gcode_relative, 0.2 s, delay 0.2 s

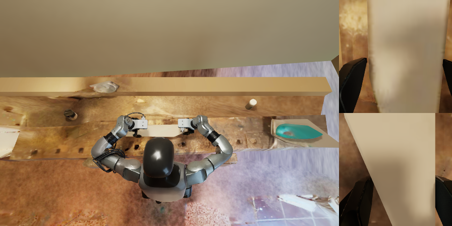R 264 -98 19, -3 50 -87, 100 3 -2, 53. L 243 153 40, 1 -38 -93, -100 -3 1, 74. Camera -40 -36 1045, 37 2 -93, 4 -100 -1

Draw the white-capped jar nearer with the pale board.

T1 G91 G1 X0.0 Y0.0 Z0.0 A0.0 B0.0 C0.0 S35.2
T2 G91 G1 X0.3 Y0.0 Z0.1 A0.0 B0.0 C0.0 S81.8
